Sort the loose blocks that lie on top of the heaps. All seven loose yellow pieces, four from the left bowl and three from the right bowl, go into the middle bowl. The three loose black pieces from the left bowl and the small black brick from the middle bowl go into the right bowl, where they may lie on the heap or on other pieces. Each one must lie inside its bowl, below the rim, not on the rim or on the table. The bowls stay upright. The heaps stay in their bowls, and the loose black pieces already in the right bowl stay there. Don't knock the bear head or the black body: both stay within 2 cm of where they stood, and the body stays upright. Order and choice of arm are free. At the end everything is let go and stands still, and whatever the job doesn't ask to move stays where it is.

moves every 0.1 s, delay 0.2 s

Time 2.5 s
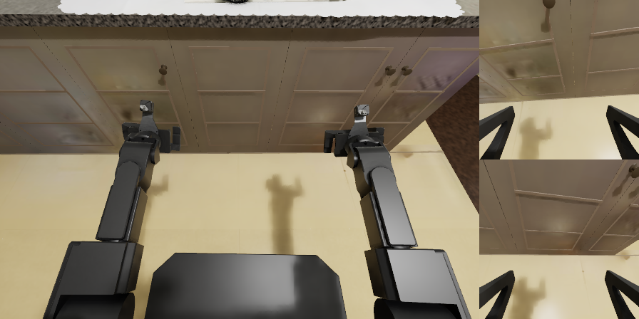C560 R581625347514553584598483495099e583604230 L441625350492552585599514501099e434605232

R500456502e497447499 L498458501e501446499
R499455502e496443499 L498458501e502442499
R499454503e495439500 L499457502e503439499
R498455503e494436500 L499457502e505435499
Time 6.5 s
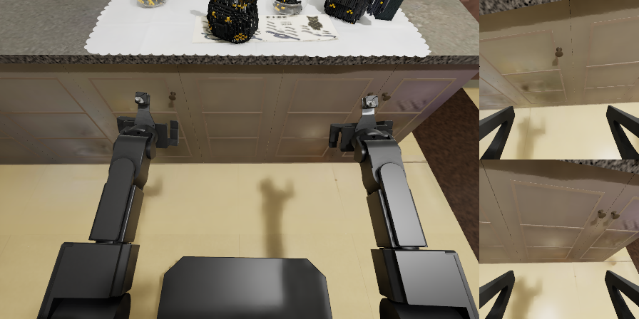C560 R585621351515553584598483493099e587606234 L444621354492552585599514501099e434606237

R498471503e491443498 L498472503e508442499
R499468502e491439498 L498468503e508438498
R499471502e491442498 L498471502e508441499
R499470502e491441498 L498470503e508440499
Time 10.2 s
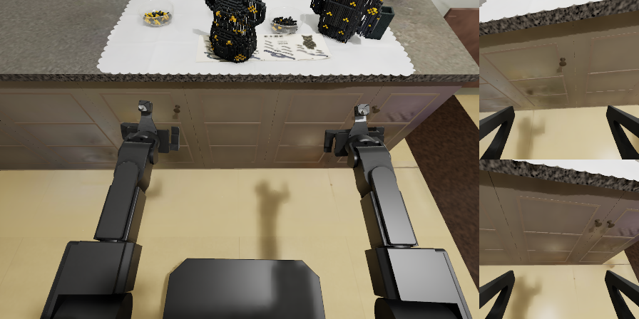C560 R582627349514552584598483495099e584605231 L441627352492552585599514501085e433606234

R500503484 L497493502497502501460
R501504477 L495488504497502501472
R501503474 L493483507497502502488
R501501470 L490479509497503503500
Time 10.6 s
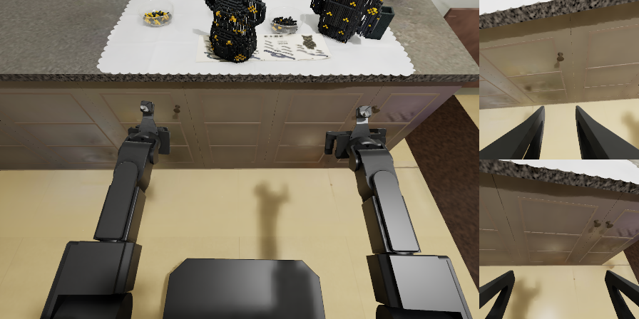C560 R581626346513551585598483495099e583606228 L442629351493556582599514498026e433606235

R501501468 L490479509497503502500
R501500464 L489479508496503503500
R501500462 L489478508495504503500
R501500459 L489476509494504503500
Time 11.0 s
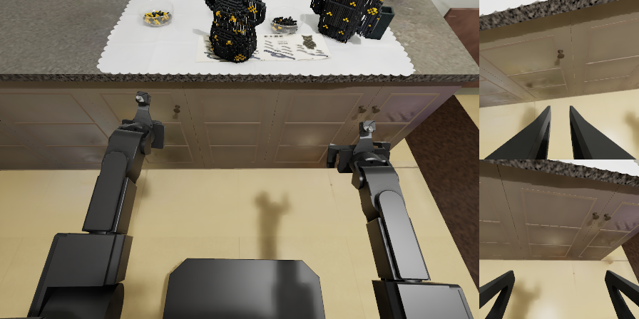C560 R581626333514552585598482495099e583605215 L439624352495564577598516493020e428603239

R501500458 L488475510494504504500
R501499455 L489475510494505503500
R501499454 L488476509493505503500
R500500453 L486476509493504504500
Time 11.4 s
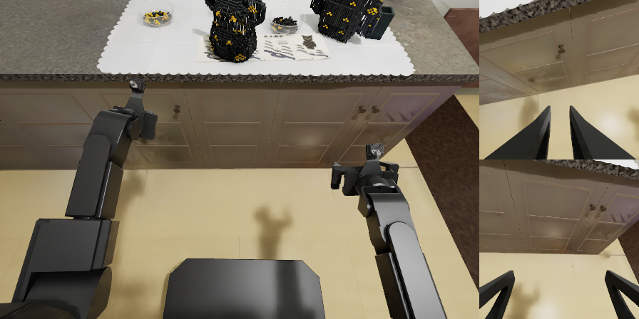C560 R581627317514552585598482495099e583602199 L436619354498573568597517484020e422600245

R500500453 L487477510493504504500
R500500452 L488479509492505504500
R501500452 L487482508491505504500
R500500453 L486482508491504504500
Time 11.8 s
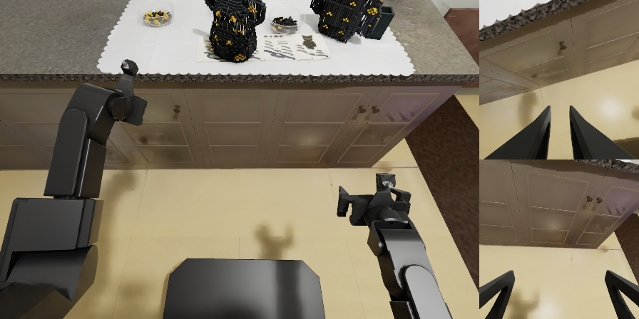C560 R581627299514551585598482495099e583595182 L432611356500580559595519475020e417595253

R499500454 L486482508491504503500
R499501455 L487483508491504503500
R499502455 L486484507492503504500e478473520
R500502457 L487485506492504503500e476471518
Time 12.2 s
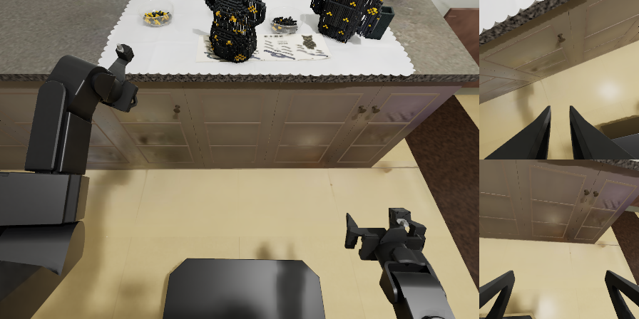C560 R581626284513551585598481496099e582586168 L429605358500587550592519467020e412589260

R499502459 L484486505491504506500
R499502462 L487486506492502504500
R500502464 L492487506493503502500
R500502468 L490489504494503502500e473463512
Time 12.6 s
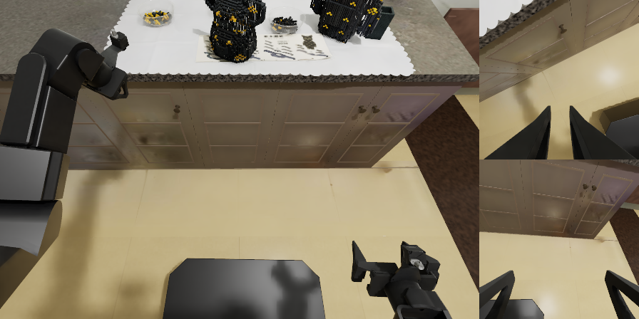C560 R580626268513551585598481496099e580575155 L425600359499592539590518460020e405580267

R501502471 L482489503494501505500
R500502477 L485490503495501505500
R501502480 L493493503496501503500
R500502485 L494496501497501502500
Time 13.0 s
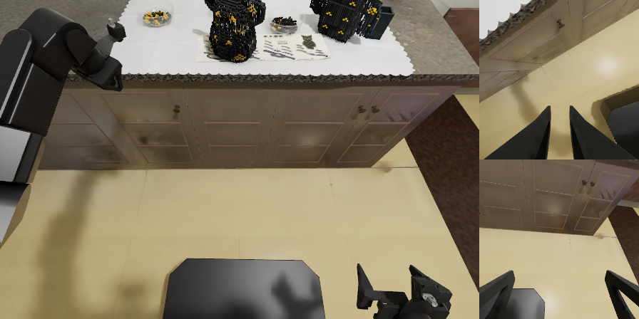C560 R580626256513551585598482496099e579566148 L423595361499595531587516454020e398569272

R501503488 L491496501
R500503492 L492497501e490482502
R501503494 L495497501e491484503
R501503495 L491497500499500504500
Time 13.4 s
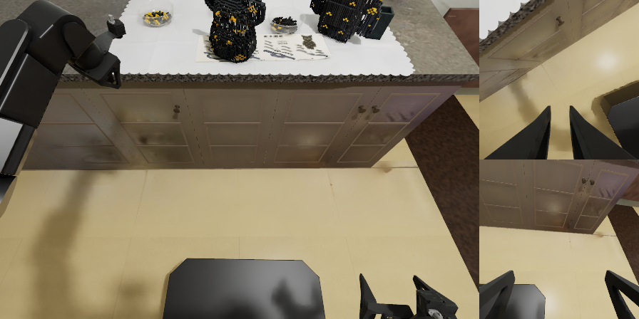C560 R580626253513551585598482496099e578562146 L424595361500596529587514452020e396564274

R501503495 L496496501
R501503496 L497496502
R501503495 L498497501
R500503496 L498498501
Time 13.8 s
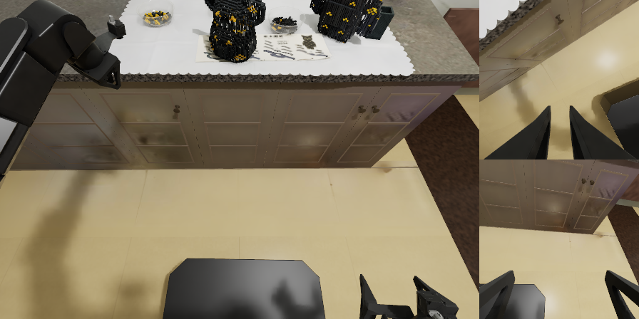C560 R580626253513551585598482496099e578562146 L422595361498596528586516452020e394562274

R500502497 L498500500
hold
hold
hold
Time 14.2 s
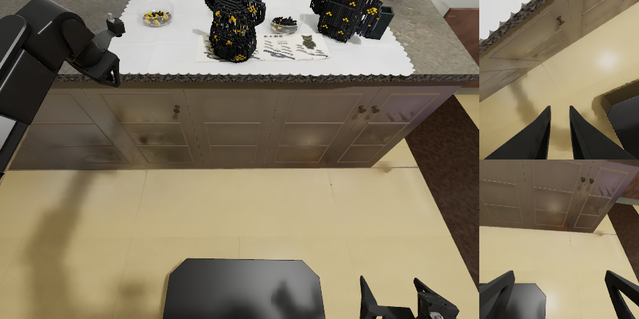C560 R580626252513551585598482495099e578562146 L422594361498596529586516452020e394561275

hold
B505499500
B510499500
B515499501
B519498501
B520498501
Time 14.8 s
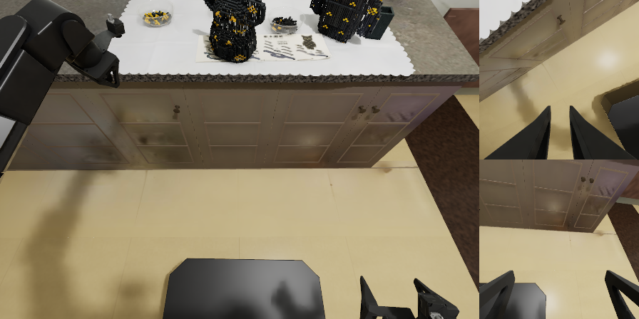C560 R580626253513552585598483495099e578562146 L422594362498596528586516452020e394561275

B521498500
B520497500
B520497501
B520497501
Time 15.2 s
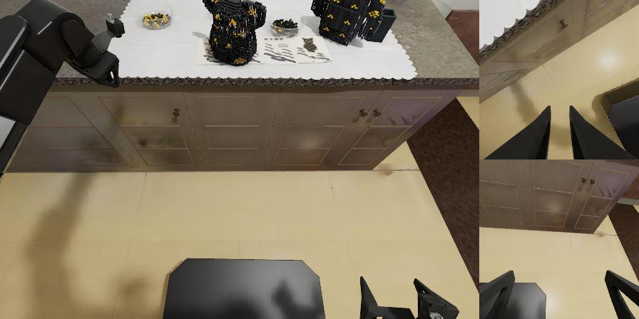C560 R580629254512552585598483497099e580565148 L420597361497596528587516453020e394564273

B520497500
B521497500
B521497501
B521497501
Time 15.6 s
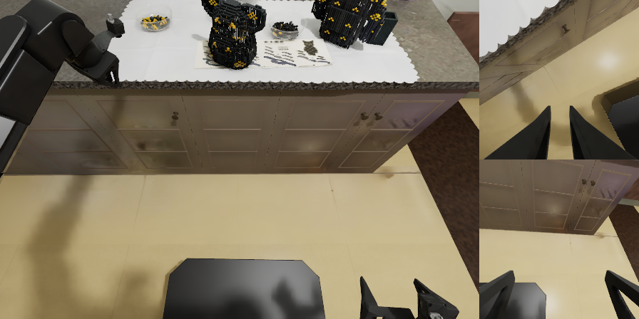C560 R577625252513552585598483496099e575560145 L419593361498596528586516452020e391560274

B521497501
B520497500
B520497500
B520498501
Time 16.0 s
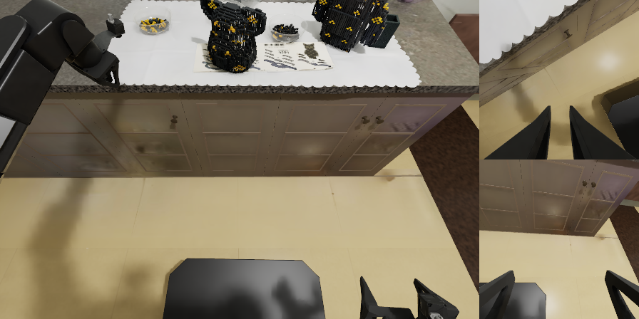C560 R578627252513552585598483496099e577562145 L420595361498596528586516452020e393562274

B520498501
B520498500
B520497500
B520497501
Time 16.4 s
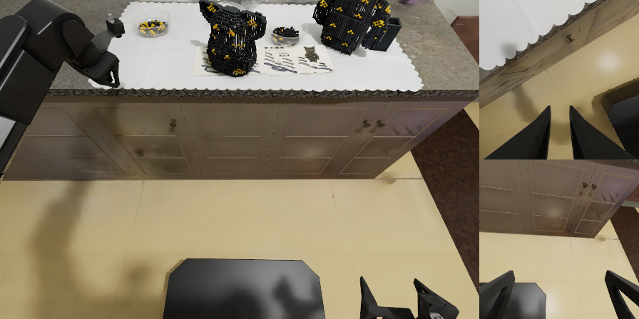C560 R575628251514552584598483494099e572563145 L419596363498596528585516451020e390562276

B520497501
B521497501
B521497500
B521497500
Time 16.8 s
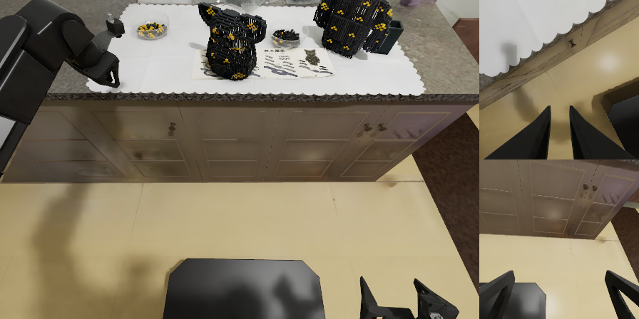C560 R581630254513552585598483496099e579565148 L423598363498596528586516452020e395565276

B521497501
B520497501
B520497500
B520497500
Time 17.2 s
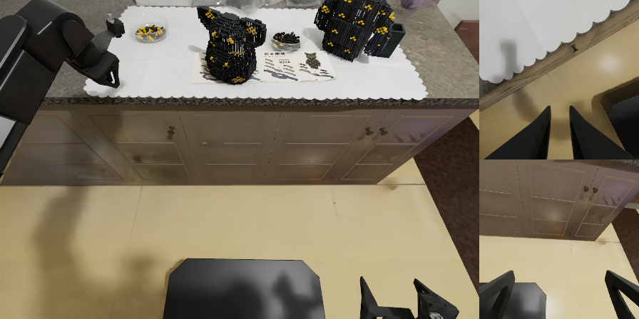C560 R577624256513552585598483495099e575559149 L419592365498596528586516452020e392559278

B520497501
B520497501
B521497501
B521497500
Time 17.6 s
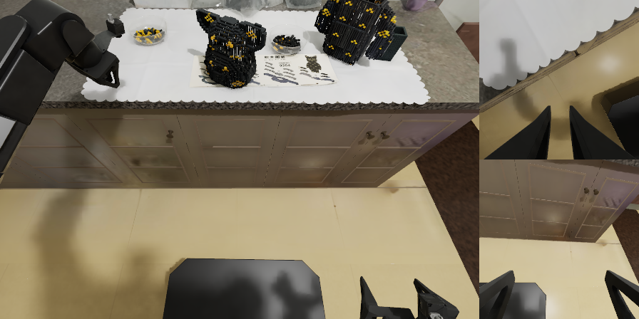C560 R578625254513552585598483496099e576560147 L419593362498596528586516452020e392560275

B521497500
B520497500
B520497501
B520497501
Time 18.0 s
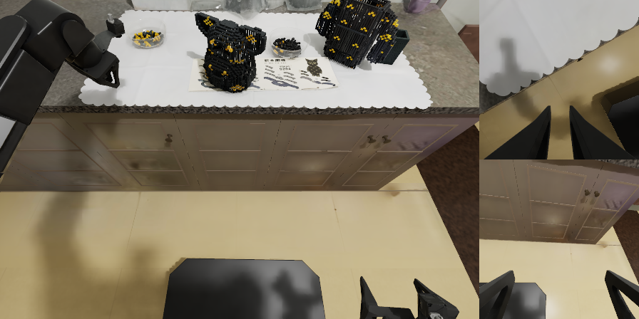C560 R576628255513552585598483495099e574563149 L418596365498596528586516452020e390563278

B520497500
B520497500
B520498501
B521498501
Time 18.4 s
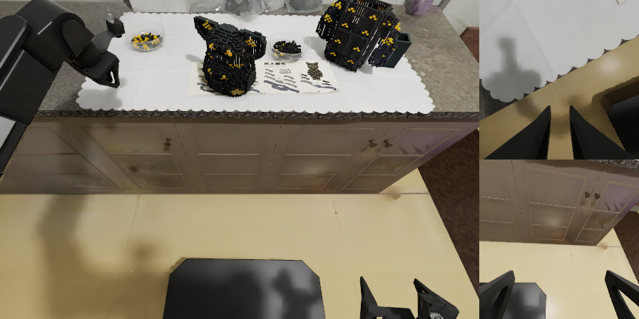C560 R582627252513552585598483496099e581562145 L423595360498596528586516452020e396562273

B521498501
B521497501
B521497500
B520497500
